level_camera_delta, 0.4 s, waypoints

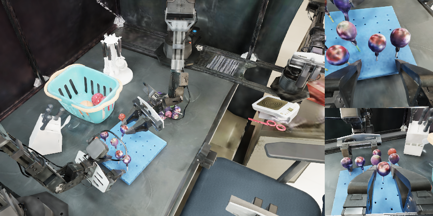R -117 694 548, -79 5 -62, -62 0 79, 24. L -147 758 446, 58 57 58, 70 2 -71, 63. Camera 782, 1 73 68, 100 -1 0

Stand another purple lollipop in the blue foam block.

R500511501500501498476 L493511496496499503500
